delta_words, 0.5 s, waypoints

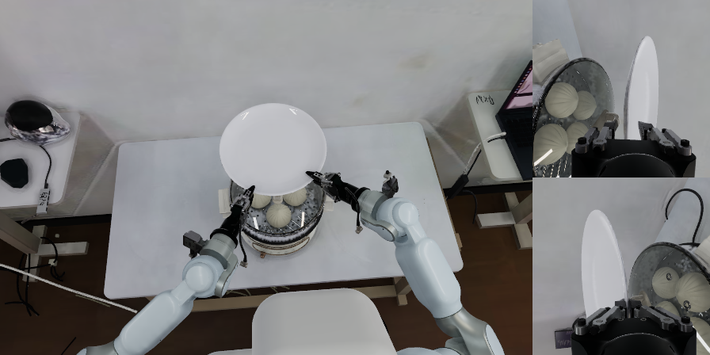R 98 1070 580, -69 37 62, 28 93 -24, 7. L -63 1060 518, 35 34 87, 14 -94 31, 36. Camera 1390, -2 88 47, 100 2 0

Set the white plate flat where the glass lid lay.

R right 0 close 7 L right 11 down 9 away 27 tipaway 0 close 14
